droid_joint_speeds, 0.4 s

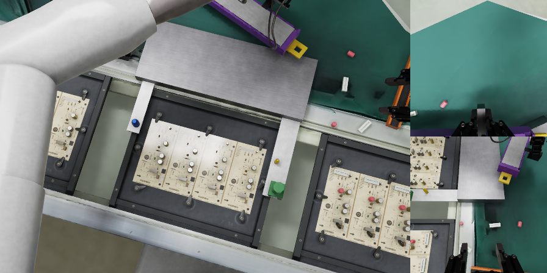R joints 58 57 -65 -84 27 13 70, 445 -172 101, 0 65 -76, 100 0 1, 43. L joints -78 16 85 -61 -120 58 44, 589 57 69, 31 -14 -94, -38 -93 1, 12. Camera 141 45 854, 20 8 -98, 27 -96 -2

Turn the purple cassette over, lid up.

[0.00, 0.00, 0.00, 0.00, 0.00, 0.00, 0.00, 0.38, -0.21, 0.24, 0.34, -0.23, 1.07, 0.16, -1.48, 1.00]
